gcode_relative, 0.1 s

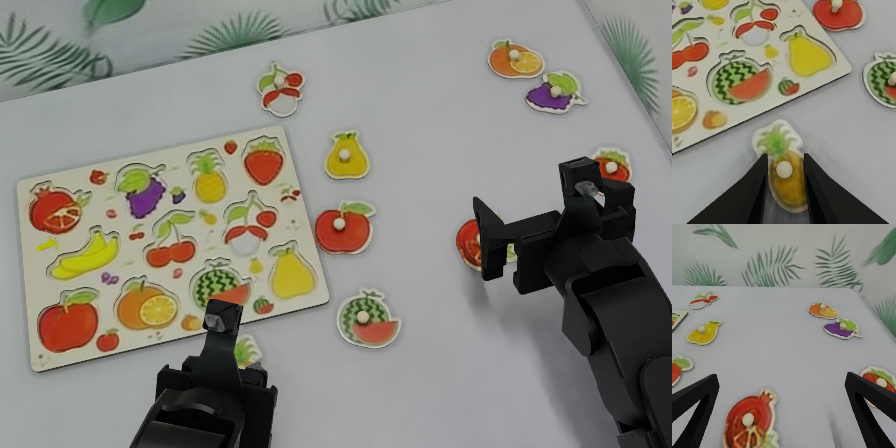R 449 -238 81, 94 -1 -34, 0 -100 3, 99. L 385 73 12, 61 -34 -72, -48 -88 1, 27. Camera 118 59 759, 46 -14 -88, -29 -96 0

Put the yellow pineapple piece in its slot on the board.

T1 G91 G1 X0.0 Y0.0 Z0.0 A0.0 B0.0 C0.0 S99.1
T2 G91 G1 X0.0 Y0.0 Z0.0 A0.0 B0.0 C0.0 S0.0
